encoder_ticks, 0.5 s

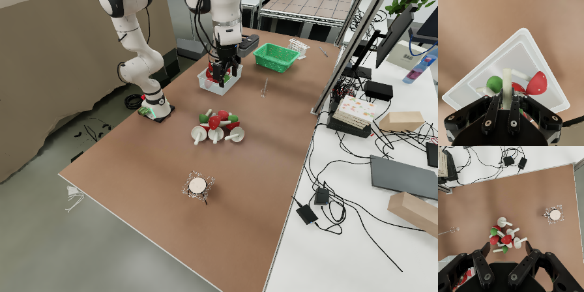R joints -12 0 6 -95 1 98 3, 566 -574 456, 5 2 -100, -15 -99 -3, 88. L joints -49 32 -21 -99 8 117 -34, 227 -38 122, -11 17 -98, -63 -77 -6, 23. Camera 851 -1144 874, -31 51 -80, 87 48 -2
1913,2049,2116,963,2064,3158,2082,88,1487,2409,1805,919,2144,3377,1660,23

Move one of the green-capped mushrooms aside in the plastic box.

1913,2049,2116,963,2064,3158,2082,88,1466,2493,1826,928,2183,3462,1656,4
